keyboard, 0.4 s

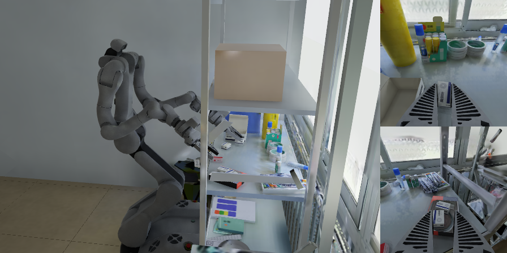R 117 711 1535, 74 52 -43, -50 -1 -86, 49. L 308 776 1928, 78 59 -22, -27 0 -96, 31. Base. Camera 828, 0 34 94, 100 0 0

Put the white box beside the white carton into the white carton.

L> a3 r45 w2 x31
